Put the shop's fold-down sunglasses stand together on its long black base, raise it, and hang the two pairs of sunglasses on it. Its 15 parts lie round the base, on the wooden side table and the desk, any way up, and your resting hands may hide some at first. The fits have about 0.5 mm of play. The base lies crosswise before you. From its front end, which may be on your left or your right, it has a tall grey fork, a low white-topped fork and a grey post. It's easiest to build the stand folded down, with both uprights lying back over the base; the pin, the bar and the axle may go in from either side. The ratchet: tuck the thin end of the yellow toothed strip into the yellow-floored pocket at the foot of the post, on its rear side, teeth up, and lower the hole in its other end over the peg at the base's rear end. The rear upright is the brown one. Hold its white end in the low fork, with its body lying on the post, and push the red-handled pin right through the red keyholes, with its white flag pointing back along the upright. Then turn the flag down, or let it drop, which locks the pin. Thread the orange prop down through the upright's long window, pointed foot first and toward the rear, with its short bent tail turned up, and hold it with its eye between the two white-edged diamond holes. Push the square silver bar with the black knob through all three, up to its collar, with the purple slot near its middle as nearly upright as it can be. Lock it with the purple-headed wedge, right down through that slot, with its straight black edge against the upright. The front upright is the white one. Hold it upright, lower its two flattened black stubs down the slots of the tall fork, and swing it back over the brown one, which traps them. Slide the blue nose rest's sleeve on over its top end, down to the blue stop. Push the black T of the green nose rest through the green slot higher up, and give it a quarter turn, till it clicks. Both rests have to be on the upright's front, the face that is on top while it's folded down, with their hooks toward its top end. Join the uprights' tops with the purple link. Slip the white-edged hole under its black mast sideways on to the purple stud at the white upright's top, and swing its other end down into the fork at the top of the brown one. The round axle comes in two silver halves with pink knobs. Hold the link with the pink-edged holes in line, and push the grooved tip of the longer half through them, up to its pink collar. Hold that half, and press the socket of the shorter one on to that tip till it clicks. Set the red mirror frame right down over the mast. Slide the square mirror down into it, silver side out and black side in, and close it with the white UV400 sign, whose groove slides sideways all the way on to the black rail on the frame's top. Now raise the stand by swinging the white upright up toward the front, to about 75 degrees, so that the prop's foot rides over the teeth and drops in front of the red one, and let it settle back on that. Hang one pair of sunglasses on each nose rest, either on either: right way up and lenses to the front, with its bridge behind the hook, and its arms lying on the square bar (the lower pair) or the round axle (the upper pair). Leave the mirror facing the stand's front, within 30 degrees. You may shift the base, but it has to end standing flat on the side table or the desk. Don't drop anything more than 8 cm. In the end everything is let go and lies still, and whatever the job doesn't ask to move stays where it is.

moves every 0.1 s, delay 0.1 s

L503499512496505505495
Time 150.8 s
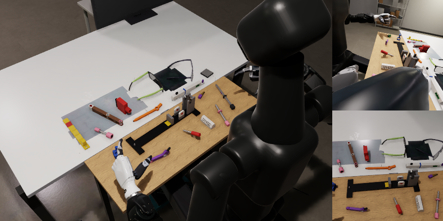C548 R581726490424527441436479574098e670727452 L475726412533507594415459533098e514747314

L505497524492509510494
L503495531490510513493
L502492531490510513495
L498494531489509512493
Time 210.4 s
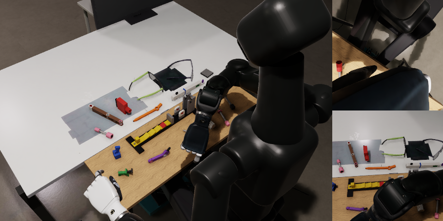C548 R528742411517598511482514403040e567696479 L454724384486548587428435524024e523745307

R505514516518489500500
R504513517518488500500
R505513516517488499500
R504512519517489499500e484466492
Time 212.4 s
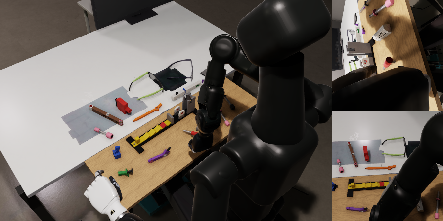C548 R532754446499558582525579444040e547656456 L454724384486548587428435524024e523745307

R497500506504497501500
R497499504503498501500
R499499501e498497493
R499500500e498497494
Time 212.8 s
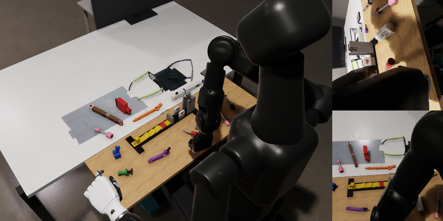C548 R531754447496555584526581448040e545654452 L454724384486548587428435524024e523745307

hold
hold
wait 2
R501504504
R502508507500500499500
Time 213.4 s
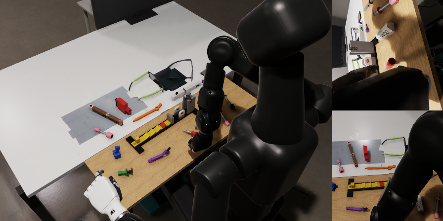C548 R531754448495554584526582449040e544653451 L454724384486548587428435524024e523745307

R503509508e497502495
R502507506e496499491
R500505505
R498504505
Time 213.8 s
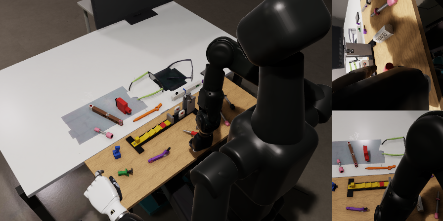C548 R532757451496554584527582449040e544654450 L454724384486548587428435524024e523745307

R499506505
R501507505
R501507504e498503497
R501504502e498501496
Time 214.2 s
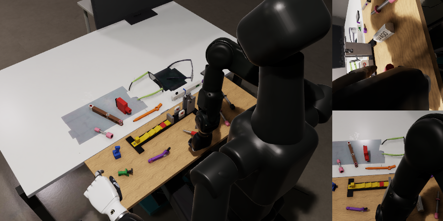C548 R532759452497554584527581448040e544655450 L454724384486548587428435524024e523745307

hold
hold
hold
R499500500500500500462
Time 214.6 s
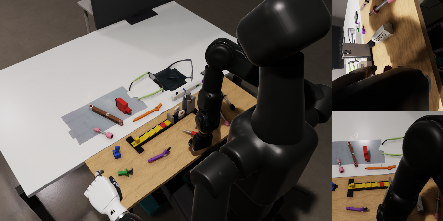C548 R532759452497554584527581448026e543655449 L454724384486548587428435524024e523745307

R500500500500500500462
R500500500500500500492
R500500501500500500492
R500500501500500500492
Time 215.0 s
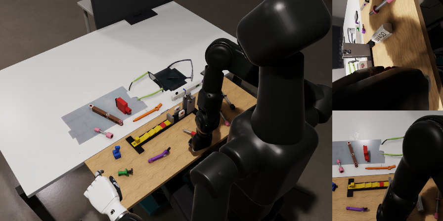C548 R532759452496554584527581448013e544652449 L454724384486548587428435524024e523745307

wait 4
R500480499
R501459498
R499465501
R497483504
R500497502
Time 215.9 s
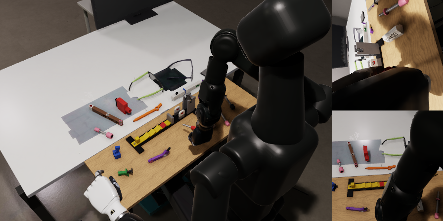C548 R531749452495554584526582449013e546646449 L454724384486548587428435524024e523745307

hold
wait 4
R501502487493500500492e504501509
R500502461479499504492e514505531
R498497444468498508492e525510549
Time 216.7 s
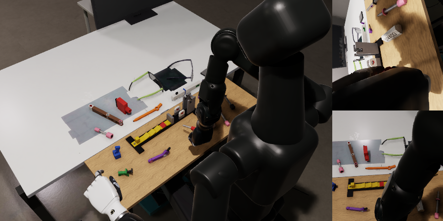C548 R531750445494563578526576441012e548646453 L454724384486548587428435524024e523745307

R498493455471500508492e525511545
R498495481485502505492e515507526
R499498497496501502492
hold
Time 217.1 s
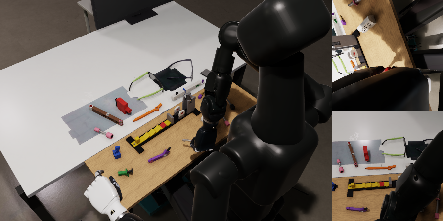C548 R531748434489580560522560423012e554648463 L454724384486548587428435524024e523745307

hold
hold
hold
hold
R499501497498500501492e501503503
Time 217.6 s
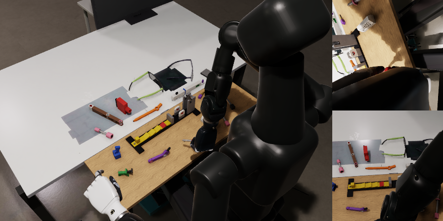C548 R531748434488580559522560423012e555650465 L454724384486548587428435524024e523745307

R497503490493500503492e504510510
R495505482487499505492e510520521
R493505476481499506492e517531531
R492504473475501508492e524542538
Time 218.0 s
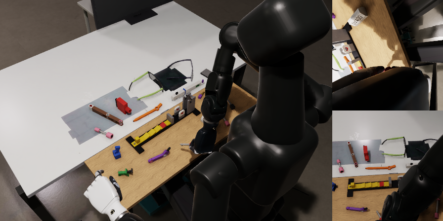C548 R528749427481587546521550416012e558656470 L454724384486548587428435524024e523745307

R490502475472503511492e533552542
R490499481471505513492e542560542
R491497488471506515492e550566539
R494496498473509515492e558569533
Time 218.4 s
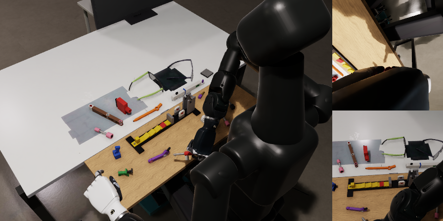C548 R522746417462591513514519403012e572675484 L454724384486548587428435524024e523745307

R499498508476511515492e565570525
R504500517480512515492e570567516
R510505525484513513492e572560508
R516510528487513511492e571552500
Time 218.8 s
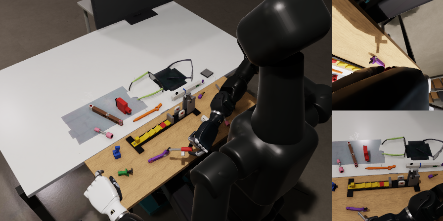C548 R520743422441580496501495400012e595698491 L454724384486548587428435524024e523745307

R520513529491512509492e568544494
R523516527495511507492e561534491
R522515522497509504492e551525489
R520513516498507502492e539517490
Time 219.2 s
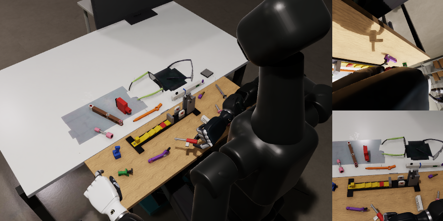C548 R528747433430571499488487401012e617712490 L454724384486548587428435524025e523745307

R514509510498504501492e525510493
R507505504e512504497
R502502502
hold
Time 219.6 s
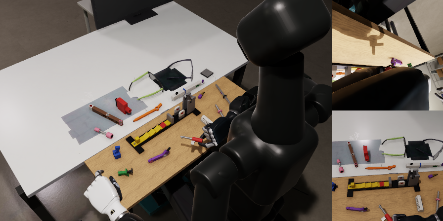C548 R530748434430571499487486402012e624715488 L454724384486548587428435524025e523745307

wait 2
R498502505501502501492e503505497
R493508517502505504492e511516489
R493520531503510506492e520529479
R499533541503514503492e527535471
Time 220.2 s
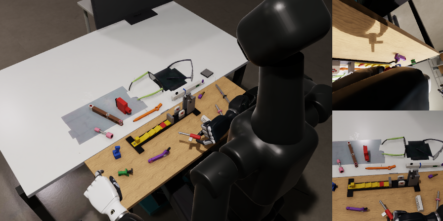C548 R527750444424564510479490403012e628721483 L454724384486548587428435524025e523745307

R507538538502513500492e528533469
R510532526500510498492e521523476
R508519509498505498492e511512487
R504508500
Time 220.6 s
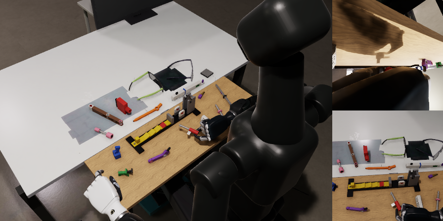C548 R530760453426565519469491405012e634728477 L454724384486548587428435524025e523745307

R500502499
hold
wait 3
R500504499
R500507499
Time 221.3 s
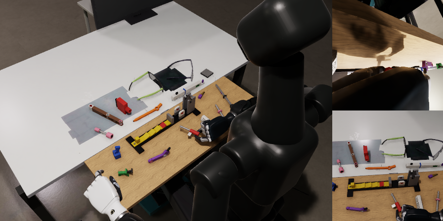C548 R529761453426564518469491405012e635729476 L454724384486548587428435524025e523745307

R501508499
R501508499
R501509499e498499502
R500509499e497499502
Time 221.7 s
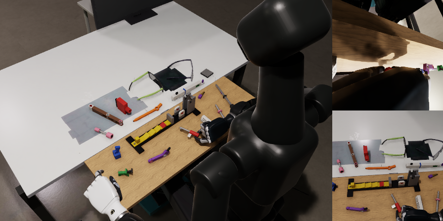C548 R530763452426564518469491405012e635730475 L454724384486548587428435524025e523745307

R500506501
R499501502
hold
hold
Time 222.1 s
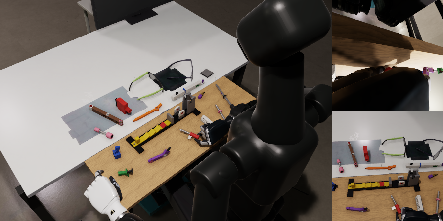C548 R530765452426565518469491405012e634730476 L454724384486548587428435524025e523745307

hold
R499500501500500500519
R500500501500500500519
R500500500500500500510
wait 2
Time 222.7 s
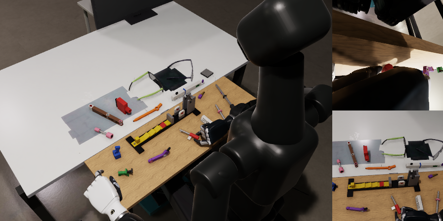C548 R529764452425564518470491405020e634729476 L454724384486548587428435524025e521745307

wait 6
R505494500 L500498515497504501500
R509488500500501500500 L500497530495507503500
R512483501 L500493540494510505500
R509488501 L500492528496507504500
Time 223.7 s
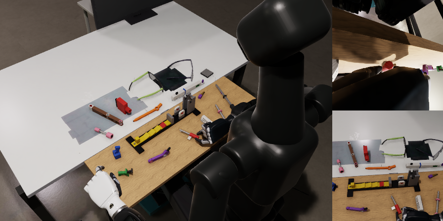C548 R532761452426564519469491405020e636728476 L454725392491553584430436532025e516745310

R503486507498504501500 L499490528496506505500
R499482513496507502500 L498491533494507506500
R497477515496508503500 L499488540494509508500
R497476518495510503500 L498486540493508510505
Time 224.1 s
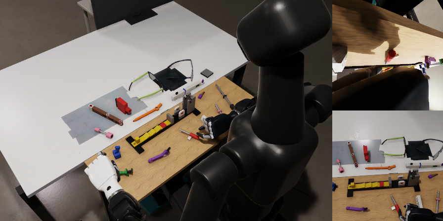C548 R532754457426564522460485410020e639725477 L453723405494560580439435545025e502745318

R496475520493510504500e504493504 L497487540493507510505e462499536
R496476520493510504500e503493504 L497487539494507510500e466499539
R497475523493511504500 L496486540494506511505
R497471524492511504500 L496488541493506512505
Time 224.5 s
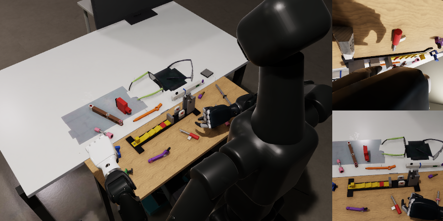C548 R531747464428564525449475418020e640724478 L452721418492567574450433555026e491744328

R499476521494509504500 L496488534494505511500
R500475522493510504500 L496490533494505512500e478494534
R502473524490512504500 L495493535492504515500e480493536
R502477518494509504500 L497494528495503511500
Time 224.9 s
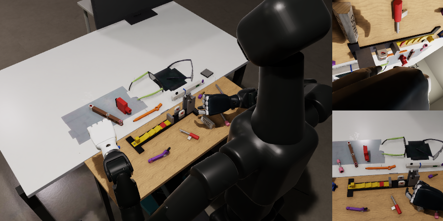C548 R530737475429564529438462431020e642722479 L450719432483573566466432565027e482742340

R505478519493508504500 L499496529495504510505
R507476523489511504500 L496501532493503513505
R506481519493509503500 L499500525495503510500
R508482517492508503500 L499501525495503511500
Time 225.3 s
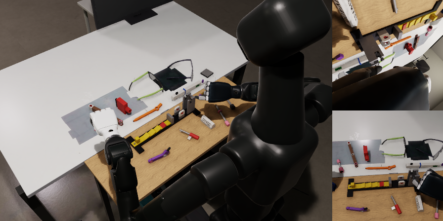C548 R533730482430565529432452445020e645720479 L449720441474575561478434572028e477739349

R511480521488510504500 L497504529493503515500
R514475526487512505500 L499509533492505516505
R516478524486511504500 L500509532492505516505
R519481522485511504500 L500514529492504516500
